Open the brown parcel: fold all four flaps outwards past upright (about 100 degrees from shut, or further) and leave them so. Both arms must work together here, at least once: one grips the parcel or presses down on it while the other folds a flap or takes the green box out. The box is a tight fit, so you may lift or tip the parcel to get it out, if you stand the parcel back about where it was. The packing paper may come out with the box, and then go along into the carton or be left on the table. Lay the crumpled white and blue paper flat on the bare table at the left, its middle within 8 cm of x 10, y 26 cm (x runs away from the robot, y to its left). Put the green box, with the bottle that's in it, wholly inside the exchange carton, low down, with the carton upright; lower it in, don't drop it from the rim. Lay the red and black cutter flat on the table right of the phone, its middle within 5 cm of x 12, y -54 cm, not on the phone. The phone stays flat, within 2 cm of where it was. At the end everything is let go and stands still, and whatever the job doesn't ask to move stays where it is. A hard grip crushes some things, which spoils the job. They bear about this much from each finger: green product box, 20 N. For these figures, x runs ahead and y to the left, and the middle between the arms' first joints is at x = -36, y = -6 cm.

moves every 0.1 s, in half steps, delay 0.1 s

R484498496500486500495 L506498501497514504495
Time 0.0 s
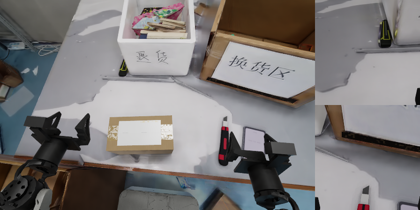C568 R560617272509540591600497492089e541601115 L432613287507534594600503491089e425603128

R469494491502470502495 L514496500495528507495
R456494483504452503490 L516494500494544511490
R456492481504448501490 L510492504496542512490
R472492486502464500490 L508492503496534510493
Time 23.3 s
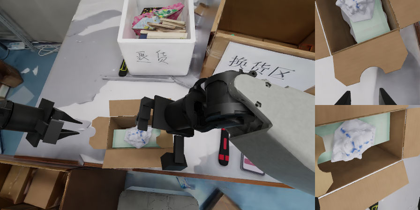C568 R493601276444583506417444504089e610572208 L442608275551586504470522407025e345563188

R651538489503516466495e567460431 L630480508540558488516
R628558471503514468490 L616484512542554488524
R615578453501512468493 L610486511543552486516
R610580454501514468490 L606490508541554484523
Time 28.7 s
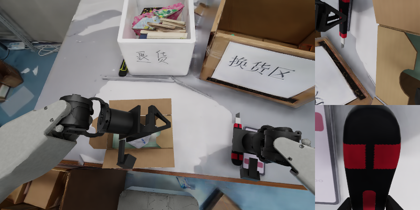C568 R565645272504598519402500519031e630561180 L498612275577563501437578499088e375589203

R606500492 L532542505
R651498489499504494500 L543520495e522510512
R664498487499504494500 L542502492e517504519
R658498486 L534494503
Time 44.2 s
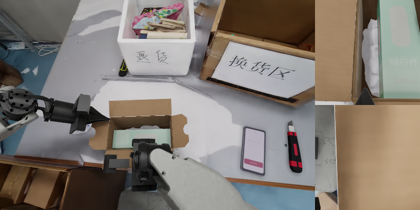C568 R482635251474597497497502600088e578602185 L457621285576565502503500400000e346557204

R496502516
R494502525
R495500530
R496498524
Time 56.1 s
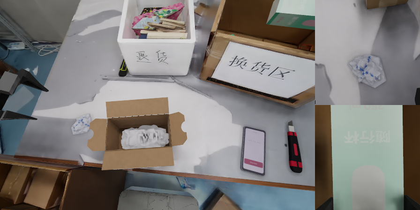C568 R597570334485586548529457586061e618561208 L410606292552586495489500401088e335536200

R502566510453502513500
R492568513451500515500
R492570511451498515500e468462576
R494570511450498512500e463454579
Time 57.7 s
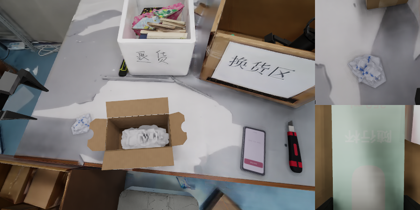C568 R601635336471595491533519593060e592559238 L410606292552585495489500401088e335536200

R483540495
R483530493
R500500500500500500500
R500500500500500500500
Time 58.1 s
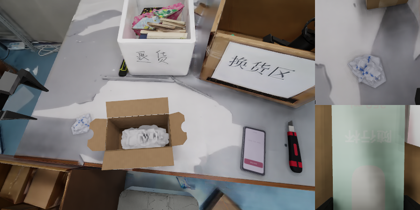C568 R602637337472596491532518593060e589559240 L410606292552585495489500401088e335536200

R494502499
R490508496
R495504495
R495504495
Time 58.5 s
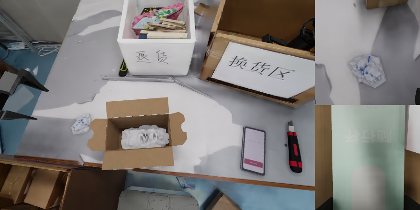C568 R601637337472596492532517593060e589559240 L410606292552585495489500401088e335536200

R488502488496500501500
R478496482493498503500
R473494478491498503500
R480496475492500501500
R485508477491498503500
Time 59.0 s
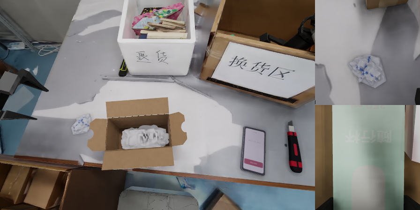C568 R598635337472595491532518593060e590560239 L410606292552585495489500401088e335536200

R491526478493498503500
R495532481493498503500
R497534483494498501500
R492528487494498501500
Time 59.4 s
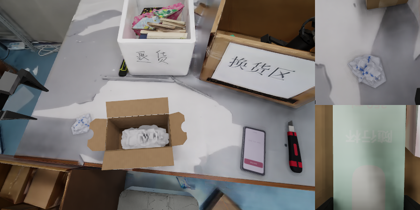C568 R599636336471595491533519593061e591560238 L410606292552585495489500401088e335536200

R490524486
R488524484
R488524484
R488522484
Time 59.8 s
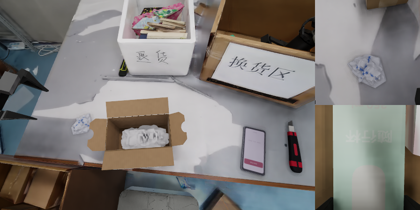C568 R599636336471595490532519593060e590560239 L410606292552585495489500401088e335536200

R488522486
R490520486
R490518488
R490518488
R492518489
R491516491
R491514491
R491516491
R491516491
R491516491
R491514491
R491516491
R491516491
R491514491
R491516491
R491514491498498502514
R491514491498498502508
R491516491498500502505
R493516493
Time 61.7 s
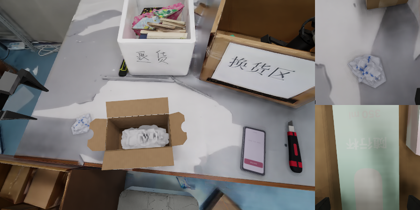C568 R599636336471595490532520593069e590560239 L410606292552585495489500401088e335536200

R493516493
R493516493
R494492501
R497468508
R500424514
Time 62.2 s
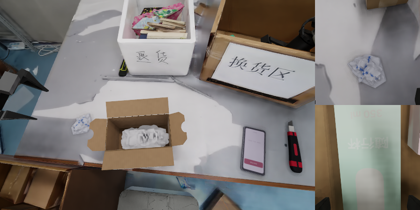C568 R599636335471595488531521593069e590559239 L410606292552585495489500401088e335536200

R503382523
R514342528507500497500
R522318528509502497500
R536310530511504496500
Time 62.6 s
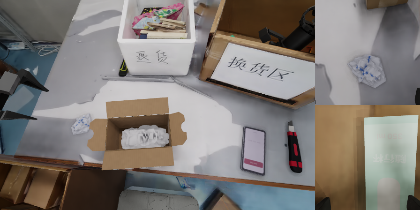C568 R592624333469593482529527592069e594558237 L410606292552585495489500401088e335536200

R538314526511504496500e567418496
R531316523511502496508e569402499
R531312519511502496508
R533328523513504496520
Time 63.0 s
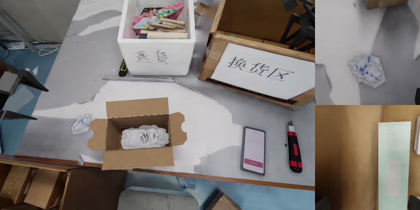C568 R593599334469593481529528592072e604546236 L410606292552585495489500401088e335536200

R533348519513504496516e551392496
R528392516511504496510
R526424516510504498500
R522452514509504497500
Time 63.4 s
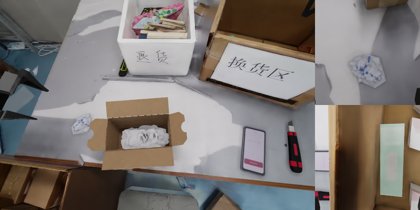C568 R595580335469594484529525592089e611533236 L410606292552585495489500401088e335536200

R521466509507502497500
R519464511507502497500
R519464511509502497500
R519462511509502497500
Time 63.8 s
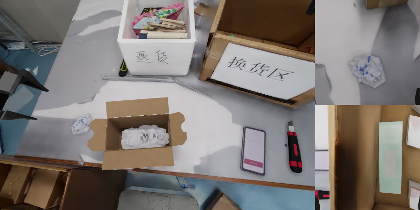C568 R596580335469594484530525592089e612532236 L410606292552585495489500401088e335536200

R513470508507502497500
R507476507
R507486505
R504498501
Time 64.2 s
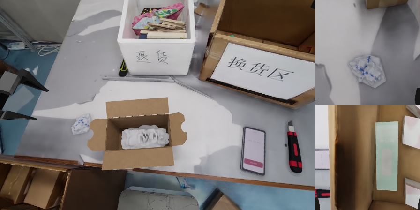C568 R596577336470594486530523592089e612531236 L410606292552585495489500401088e335536200

hold
hold
hold
hold
